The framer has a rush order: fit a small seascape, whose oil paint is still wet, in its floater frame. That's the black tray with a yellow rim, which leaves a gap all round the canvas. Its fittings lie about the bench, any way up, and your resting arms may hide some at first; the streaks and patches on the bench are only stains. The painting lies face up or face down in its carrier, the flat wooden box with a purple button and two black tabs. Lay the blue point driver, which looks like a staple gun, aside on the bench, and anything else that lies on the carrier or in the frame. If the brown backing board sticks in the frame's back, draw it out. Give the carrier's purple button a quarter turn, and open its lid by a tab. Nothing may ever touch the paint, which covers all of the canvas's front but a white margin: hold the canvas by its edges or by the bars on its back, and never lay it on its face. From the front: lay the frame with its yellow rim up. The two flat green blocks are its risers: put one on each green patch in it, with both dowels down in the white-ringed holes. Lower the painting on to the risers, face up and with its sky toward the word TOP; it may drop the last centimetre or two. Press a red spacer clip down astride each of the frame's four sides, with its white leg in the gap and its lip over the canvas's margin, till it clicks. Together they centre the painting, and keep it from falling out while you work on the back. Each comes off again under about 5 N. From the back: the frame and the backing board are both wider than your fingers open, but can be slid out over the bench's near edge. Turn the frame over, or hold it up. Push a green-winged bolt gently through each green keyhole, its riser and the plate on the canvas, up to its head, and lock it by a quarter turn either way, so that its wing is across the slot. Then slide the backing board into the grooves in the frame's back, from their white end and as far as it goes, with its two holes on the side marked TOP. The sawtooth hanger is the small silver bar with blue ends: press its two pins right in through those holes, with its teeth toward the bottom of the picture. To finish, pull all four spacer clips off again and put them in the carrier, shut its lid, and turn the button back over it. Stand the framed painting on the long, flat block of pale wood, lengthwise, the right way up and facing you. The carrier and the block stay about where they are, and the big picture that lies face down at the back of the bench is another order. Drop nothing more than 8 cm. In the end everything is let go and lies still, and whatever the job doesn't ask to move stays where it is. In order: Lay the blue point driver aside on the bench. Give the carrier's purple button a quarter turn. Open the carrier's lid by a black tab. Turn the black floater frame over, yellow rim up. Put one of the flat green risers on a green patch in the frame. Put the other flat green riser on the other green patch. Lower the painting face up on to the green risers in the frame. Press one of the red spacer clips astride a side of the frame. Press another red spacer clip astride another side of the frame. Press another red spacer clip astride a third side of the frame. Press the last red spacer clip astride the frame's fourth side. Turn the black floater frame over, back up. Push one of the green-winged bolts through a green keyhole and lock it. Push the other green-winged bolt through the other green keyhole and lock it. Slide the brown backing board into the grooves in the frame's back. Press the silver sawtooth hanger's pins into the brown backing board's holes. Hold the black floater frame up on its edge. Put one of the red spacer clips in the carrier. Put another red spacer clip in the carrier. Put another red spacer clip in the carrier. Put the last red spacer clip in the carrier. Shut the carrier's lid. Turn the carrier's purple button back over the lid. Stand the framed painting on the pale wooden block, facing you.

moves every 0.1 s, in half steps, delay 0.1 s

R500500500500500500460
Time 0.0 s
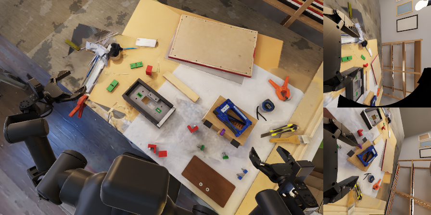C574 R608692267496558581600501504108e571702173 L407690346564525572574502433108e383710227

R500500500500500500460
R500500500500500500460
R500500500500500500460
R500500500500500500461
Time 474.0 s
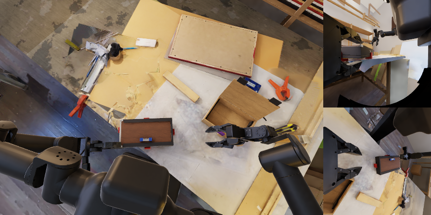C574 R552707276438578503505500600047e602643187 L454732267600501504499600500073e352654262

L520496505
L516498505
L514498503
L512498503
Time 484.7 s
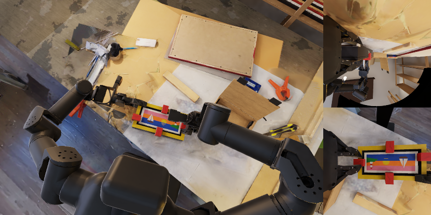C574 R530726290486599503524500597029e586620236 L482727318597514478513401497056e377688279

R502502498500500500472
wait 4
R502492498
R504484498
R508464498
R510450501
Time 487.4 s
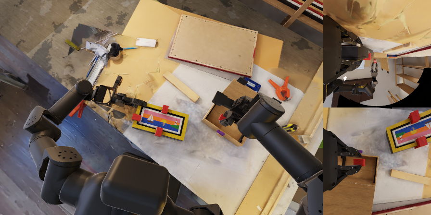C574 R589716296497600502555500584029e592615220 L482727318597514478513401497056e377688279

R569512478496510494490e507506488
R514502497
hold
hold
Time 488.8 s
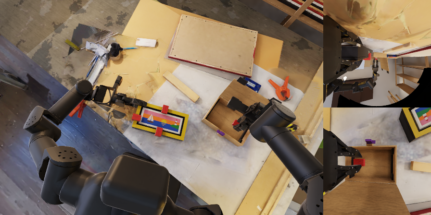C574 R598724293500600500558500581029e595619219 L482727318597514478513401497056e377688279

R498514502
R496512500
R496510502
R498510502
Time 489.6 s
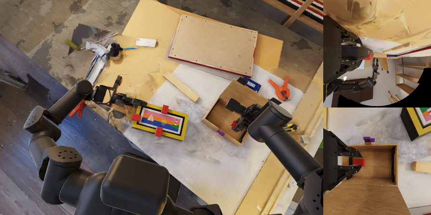C574 R598728293500600500558500581029e595621220 L482727318597514478513401497056e377688279

R498508500
R498508502
R498508502
R498508502
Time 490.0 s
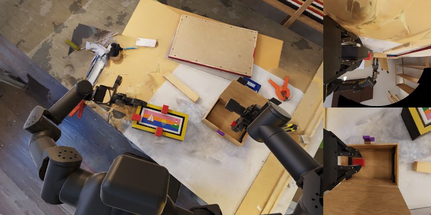C574 R598730293500600500558500581029e595622220 L482727318597514478513401497056e377688279

R498506502
R498508502
R498508502
R496504502
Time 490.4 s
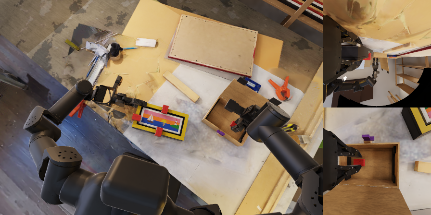C574 R598732293500600500558500581029e595622221 L482727318597514478513401497056e377688279

R498502502500500502514
R498500502500500502514
R498500500500500500512
R498500500500500500505
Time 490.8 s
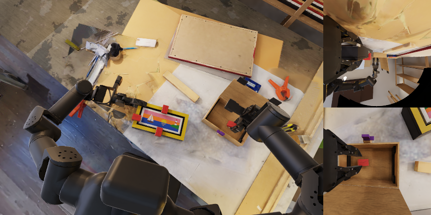C574 R598732293500600500558500581039e595622221 L482727318597514478513401497056e377688279

hold
hold
hold
hold
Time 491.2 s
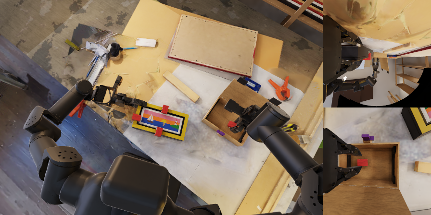C574 R598732293500600500558500581042e595622221 L482727318597514478513401497056e377688279

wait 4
R500486500
R500470500
R502450502
R504440500
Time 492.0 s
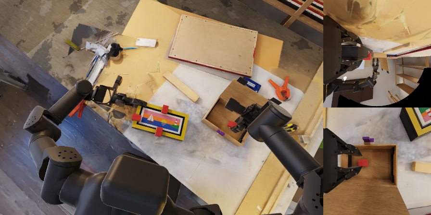C574 R597726293499600500558501581042e595620220 L482727318597514478513401497056e377688279

R504462502
R504488500
R502502496
hold
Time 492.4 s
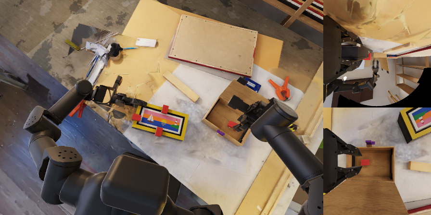C574 R598721294499600500558500581042e594618219 L482727318597514478513401497056e377688279

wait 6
R492498508500494500500e498498504
R464494526504480500500e495498514
R425490552508460498500e489496523
R382488567510438501500e484494535
R342488567510422503500e479494545
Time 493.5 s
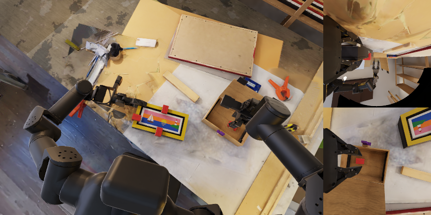C574 R584719303500600505534495594042e592617223 L482727318597514478513401497056e377688279

R311488551510412503500e475496551
R284490525510402503500e473500552
R276492493508396502500e471502554
R278494459504394502500e467504556
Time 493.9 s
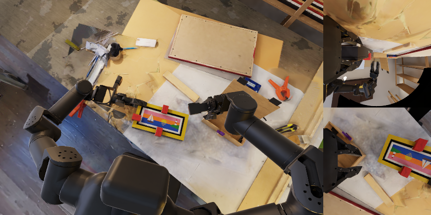C574 R543717309493599510465488593042e587617233 L482727318597514478513401497056e377688279

R296496432502398502500e467508554
R323496415502404502500e467510548
R357498409502414502500e471510542
R393498417502428500500e474510534
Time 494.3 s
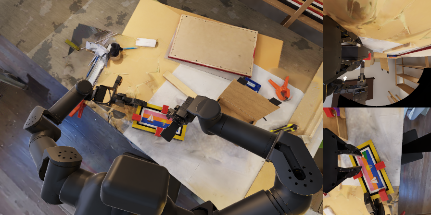C574 R510716295488599506417487554042e581618241 L482727318597514478513401497056e377688279

R426498433502446500500e480508525
R456498459502468500500e489504515
R481498483500488500500e496502506
R492498494
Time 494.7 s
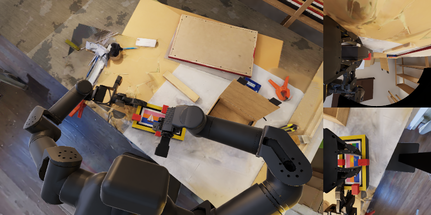C574 R497716284487599503404486524042e578619246 L482727318597514478513401497056e377688279

R496500498
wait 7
R500504500
R500508500
R500512500
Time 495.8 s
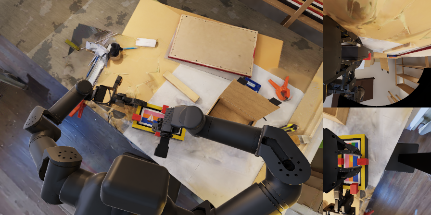C574 R496717284486599503404486524042e578620247 L482727318597514478513401497056e377688279

R502512500
R502510500
R500510502
R500510502
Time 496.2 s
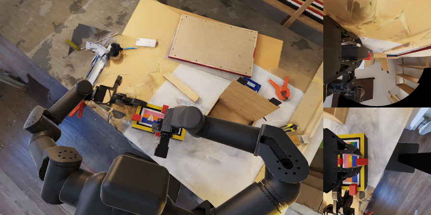C574 R496719284486599503404486524042e577621247 L482727318597514478513401497056e377688279

R502510500
R502510500
R502510500
R502510500
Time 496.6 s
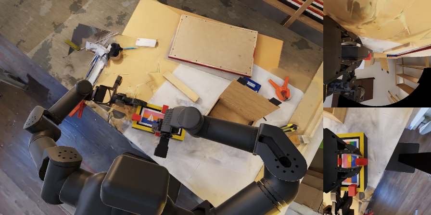C574 R496720284486599503404486524042e577621248 L482727318597514478513401497056e377688279

R502510500
R502510500
R502510502
R502508500
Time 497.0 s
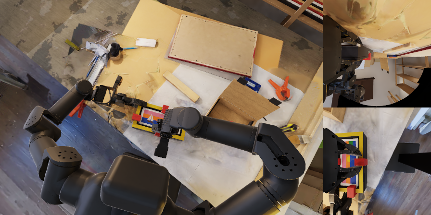C574 R496722284486599503404486524042e577622248 L482727318597514478513401497056e377688279

R502506500500500498460
R502504500500500498460
R502502500500500500470
R502502500500502500472
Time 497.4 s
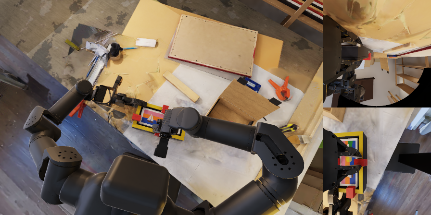C574 R496722284487599503404487523029e577622248 L482727318597514478513401497056e377688279

R502502502500502500472
R502502502500500500472
hold
hold
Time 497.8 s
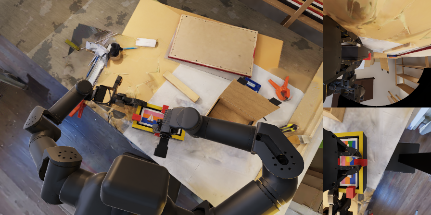C574 R496722284487599502404487524030e577622248 L482727318597514478513401497056e377688279

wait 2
R502496500
R504488500
R504480500
R504474500
R506450500
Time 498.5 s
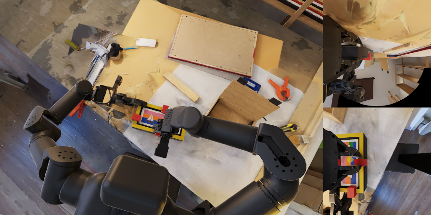C574 R497719283487599502404487524030e577620247 L482727318597514478513401497056e377688279

R508428500
R504450504
R500482504
hold
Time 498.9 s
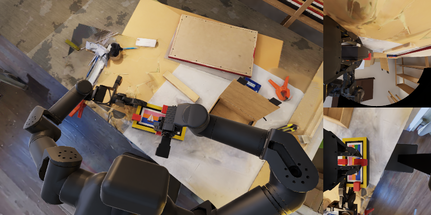C574 R498711284487599502404487524029e579617244 L482727318597514478513401497056e377688279

hold
R509494515500512502490e508504492
R537486554495540510490e527518478
R582482599489574521490e551538459
R641484627482604529490e566554438
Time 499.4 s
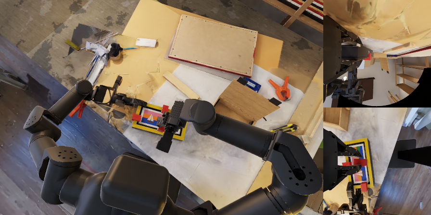C574 R503709291482598503411483543029e583620240 L482727318597514478513401497056e377688279

R699498620474622534490e571564420
R743516589470628538490e566566408
R762532542466626536490e556562403
R747544497468610534490e542554408
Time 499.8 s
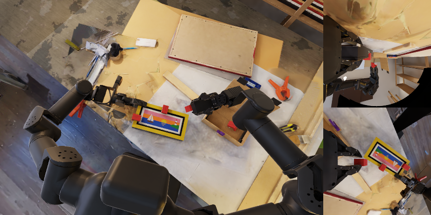C574 R545709312462592509482484597029e595632225 L482727318597514478513401497056e377688279

R696540472476586529490e529540424
R622528469485552517490e515524451
R547512485494520508490e505510480
R508502496
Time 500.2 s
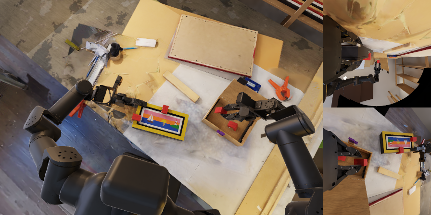C574 R578715308453587517535500594029e601639212 L482727318597514478513401497056e377688279

hold
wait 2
R498512500
R498522500
R500526500
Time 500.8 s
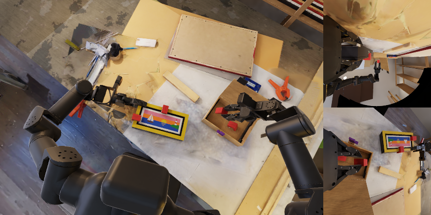C574 R579717308453586518536500593029e601640212 L482727318597514478513401497056e377688279

R500526500
R500524498
R498516498
R500514500
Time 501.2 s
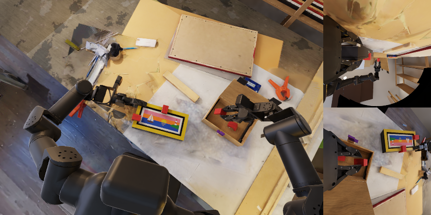C574 R579721308453586518536500593029e601641212 L482727318597514478513401497056e377688279

R500516500
R500518498
R500518498
R500516500
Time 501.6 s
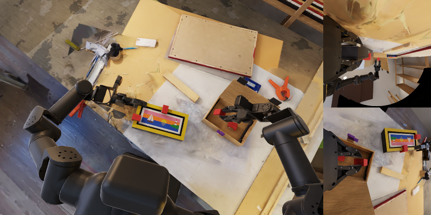C574 R579724308452586518536500593030e601642213 L482727318597514478513401497056e377688279

R500514500
R500512500
R500512500
R500510500
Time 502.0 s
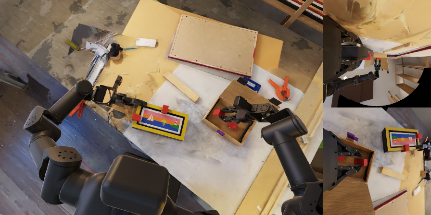C574 R579726308452586518536500593030e601643213 L482727318597514478513401497056e377688279

R500510498
R500510500
R500510500
R500510500
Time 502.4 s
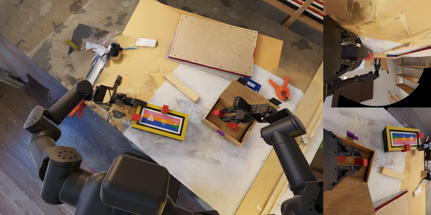C574 R579727308453586518536500593030e601643214 L482727318597514478513401497056e377688279

R500510498
R500510498
R500510500
R500510500
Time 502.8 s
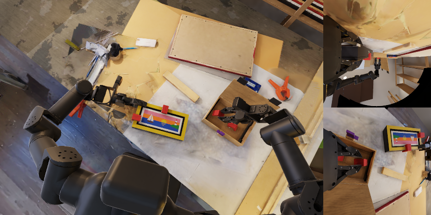C574 R579729308453586518536500593030e601644214 L482727318597514478513401497056e377688279

R500510500
R500506500
R500504500500498498514
R500502500500498498513
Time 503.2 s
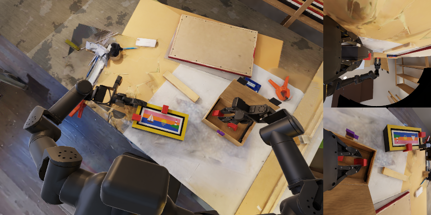C574 R579730308453586518536500593030e601644214 L482727318597514478513401497056e377688279

R498502500500500500511
R498502500500500500505
hold
hold
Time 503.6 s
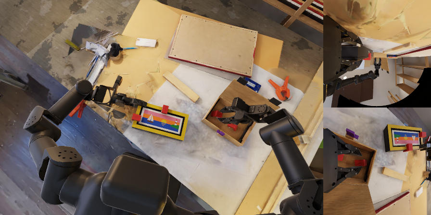C574 R579730308453586518536500593041e601644214 L482727318597514478513401497056e377688279

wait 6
R500484500
R500468500
R502448500
R502436502
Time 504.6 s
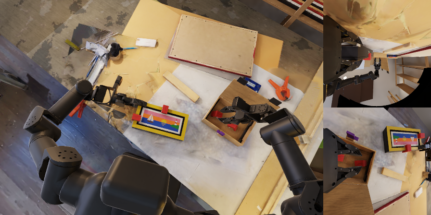C574 R579725307453587517535501594042e601642214 L482727318597514478513401497056e377688279

R502456506502500500505
R502482506502500500505
hold
hold
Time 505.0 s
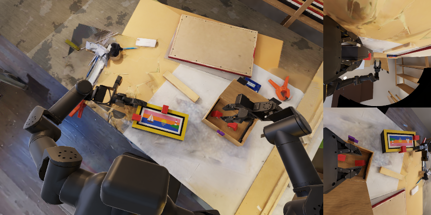C574 R579720308453587517535500594045e601641212 L482727318597514478513401497056e377688279

hold
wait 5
R488496505502500502500e500500502
R448490525508496504500e497496512
R397480546513492509500e492492530
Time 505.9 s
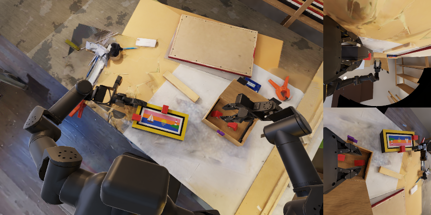C574 R577719310452586519535499593046e601640213 L482727318597514478513401497056e377688279

R346470557517488515500e487488543
R310464553517486519500e483486553
R281460539515486523500e476484561
R266458518513488525500e472482564
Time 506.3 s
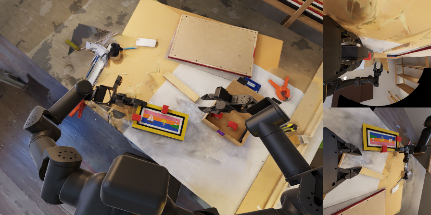C574 R544712321440576526530492595046e598638222 L482727318597514478513401497056e377688279

R266462490509488523500e468482566
R276472462503490520500e464482564
R293480439497490518500e460482562
R322490423493492512500e461484556
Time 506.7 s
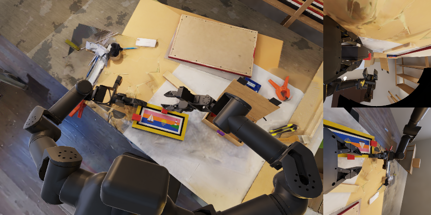C574 R491704318426562525527493596046e590634236 L482727318597514478513401497056e377688279

R356498421492494508500e463486548
R386502423492494506500e468488540
R422506437494496502500e474490529
R456506457e485494517
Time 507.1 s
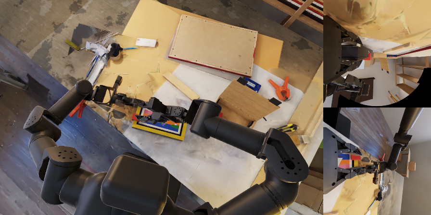C574 R467704304423560520525499597046e584632244 L482727318597514478513401497056e377688279

R485504481e494498506
R498502496
hold
hold
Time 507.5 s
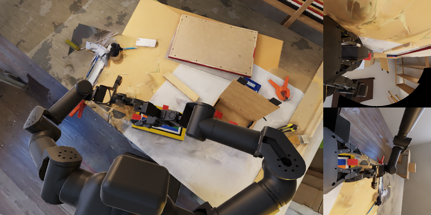C574 R466704301422560520524500597046e582632246 L482727318597514478513401497056e377688279

hold
R500512498
R500520498
R500522498
R502520500
R502516500
